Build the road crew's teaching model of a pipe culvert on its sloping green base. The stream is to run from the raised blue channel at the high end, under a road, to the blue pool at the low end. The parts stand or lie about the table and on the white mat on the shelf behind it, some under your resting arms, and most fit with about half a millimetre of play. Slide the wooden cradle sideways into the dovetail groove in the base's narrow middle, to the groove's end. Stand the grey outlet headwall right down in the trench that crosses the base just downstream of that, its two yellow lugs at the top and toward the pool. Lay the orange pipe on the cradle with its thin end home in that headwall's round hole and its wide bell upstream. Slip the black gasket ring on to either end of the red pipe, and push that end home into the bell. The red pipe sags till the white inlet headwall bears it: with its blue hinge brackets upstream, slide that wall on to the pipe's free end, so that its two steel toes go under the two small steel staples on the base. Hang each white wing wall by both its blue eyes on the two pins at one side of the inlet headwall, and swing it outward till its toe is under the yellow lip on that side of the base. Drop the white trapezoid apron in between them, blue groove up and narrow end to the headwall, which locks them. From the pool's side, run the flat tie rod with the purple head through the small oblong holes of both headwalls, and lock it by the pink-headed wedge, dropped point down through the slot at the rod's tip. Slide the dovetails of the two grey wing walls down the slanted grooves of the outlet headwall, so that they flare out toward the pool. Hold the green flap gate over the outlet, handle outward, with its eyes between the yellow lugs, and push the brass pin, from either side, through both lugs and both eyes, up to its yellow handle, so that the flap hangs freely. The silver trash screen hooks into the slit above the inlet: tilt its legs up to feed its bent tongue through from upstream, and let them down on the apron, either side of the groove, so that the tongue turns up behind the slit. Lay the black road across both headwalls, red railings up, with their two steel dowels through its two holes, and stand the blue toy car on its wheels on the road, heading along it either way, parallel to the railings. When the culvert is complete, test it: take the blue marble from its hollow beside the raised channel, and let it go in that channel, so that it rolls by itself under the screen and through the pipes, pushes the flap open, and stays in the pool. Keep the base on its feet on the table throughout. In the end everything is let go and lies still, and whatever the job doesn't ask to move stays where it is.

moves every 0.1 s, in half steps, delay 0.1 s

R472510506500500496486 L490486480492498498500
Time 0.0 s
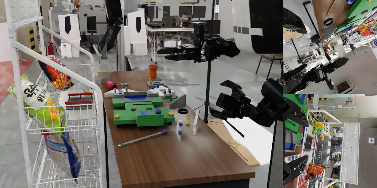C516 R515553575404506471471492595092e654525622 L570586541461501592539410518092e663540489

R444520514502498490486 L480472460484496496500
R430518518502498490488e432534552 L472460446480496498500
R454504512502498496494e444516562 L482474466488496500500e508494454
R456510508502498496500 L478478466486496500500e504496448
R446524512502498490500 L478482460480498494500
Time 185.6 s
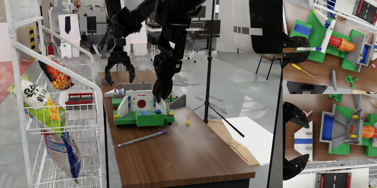C516 R476596593507594467402500478084e538486636 L516585513485596525590503543009e565472444

hold
L498500500
L498502500
L498504500
L498504500
L500506500
L502506500
L500506500
L498506500
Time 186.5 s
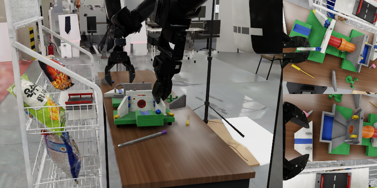C516 R476596593507594467402500478084e538486636 L516586513485596525590503543009e565472445

L500504500
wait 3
L500504500
L500506500
L500506500500498500492
L500506500
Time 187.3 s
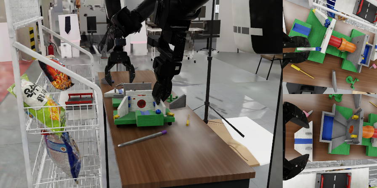C516 R476596593507594467402500478084e538486636 L516587513485596525590503544009e565473445

L502504502500490500492
L504502504500484500492
L504500506500484500492
L504500506502484500492
L504500506502484502492
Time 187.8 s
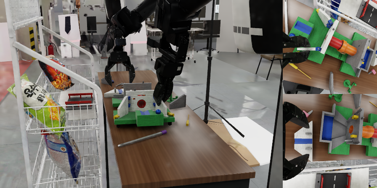C516 R476596593507594467402500478084e538486636 L517588514482596523585503553009e565475445

L504500504500486502492
L504500504500486500492
L504500504500486500492
L502500504500486500492
L502500504502488500492
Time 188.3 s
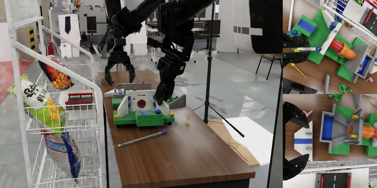C516 R476596593507594467402500478084e538486636 L518588514479596520577504564009e565477444

L502500502502492500492
hold
hold
hold
hold
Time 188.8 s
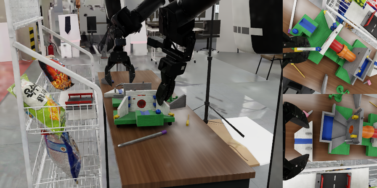C516 R476596593507594467402500478084e538486636 L518588515478595520574503567009e566478443

R500506498
R500512498
R500516496
R500514498
R500508498498502502460
R498502500498502502460
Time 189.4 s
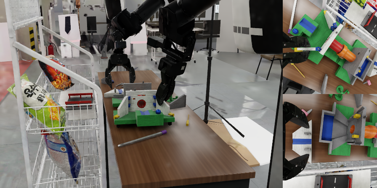C516 R476599593507594467402500478081e538488634 L518588515478595520574503567009e566478443

R500500500500500500462
R500498498500500500480
R500500500500500500481
R500500500500500500481
R500500500500500500481
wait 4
L500500500500500500518
L500500500500500500518
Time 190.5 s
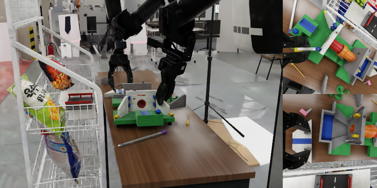C516 R476599593507594467402499478060e538488635 L518588515478595520574503567009e566478443

L500500500500500500516
L500500500500502500507
hold
hold
hold
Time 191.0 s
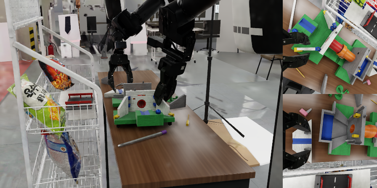C516 R476599593507594467402499478060e538485636 L518588515478595520574503567026e567477442

hold
R500460500 L504474496
R500422500 L506448494
R494392498 L498430472502496502500
R498388494 L496430450506494504500
R500400492 L494448434508492502500
R500416488 L494464436508494502500
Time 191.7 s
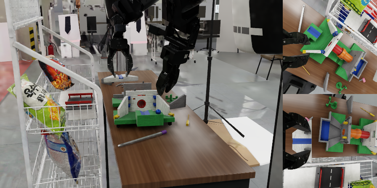C516 R476578593507594467402500479060e541476642 L519575508477595522572502569026e572471436

R504426488 L494472434508492502500e556504450
R508434474 L496480432508492502500e558510452
R512440456498500500490 L494488432508492502500
R516446446 L498492432508492500500
R516462440498502500490 L498500432508492500500
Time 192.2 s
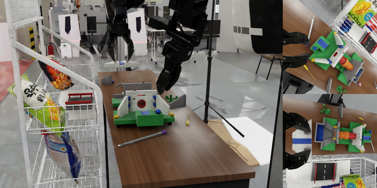C516 R478562587507594467402500479060e543467645 L518570491474593527568497573026e586471424

R520478430 L496506430508492502500
R523488424 L496512428508492500500
R523492424498500500490 L500510456504494500500
R521494426 L500506484e510512494
R522498428498502500490
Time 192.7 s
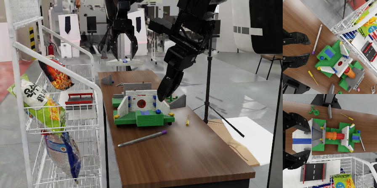C516 R483558570507594465402500482060e541464640 L517571476472591530564494577026e596472419

R514498454
R516500454
R516500442
R525498422498500500490
R514498454
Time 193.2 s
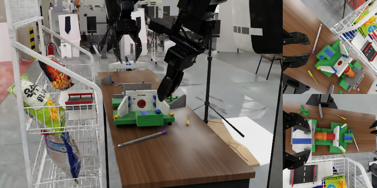C516 R487558555506593464401500483060e537463634 L517571477472591531564494577026e596473418

R514500456
R516500444
R523498424498500500490
R512498456
R514500456
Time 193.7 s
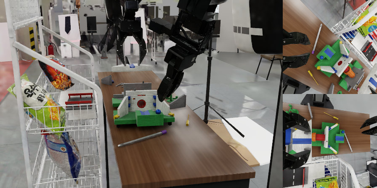C516 R491558542506593463401500484060e533463626 L517571477472591531564494577026e596473418

R514500442500504500490
R523498424
R510498456
R510498458498502500490
R512500444
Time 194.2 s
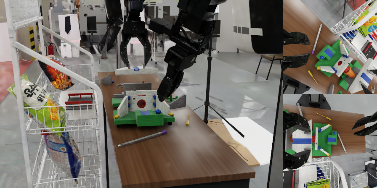C516 R495558529505593463401500486060e531463617 L517571477472591531564494577026e596473418

R523498424
R512498454
R508502458498502500490
R510510446
R520510432498502500490
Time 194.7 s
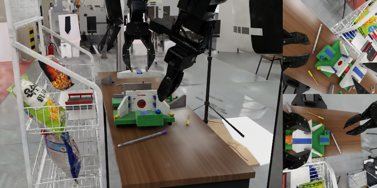C516 R499558516505592462401500487060e529465608 L517571477472591531564494577026e596473418

R514530446
R510550458
R508546474
R504546490
R494546498
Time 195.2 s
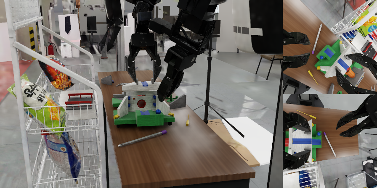C516 R502567505505592461401500488060e528471597 L517571477472591531564494577026e596473418

R500550502
R500534500
R498526500
R498522498
R500522500
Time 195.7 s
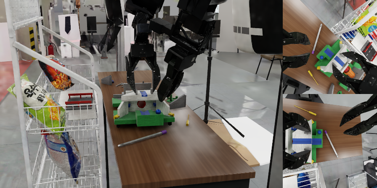C516 R502576505505592461401500488060e528476596 L517571477472591531564494577026e596473418

R500518500
R498516500
R498516498
R500516498
R500516498e502520504
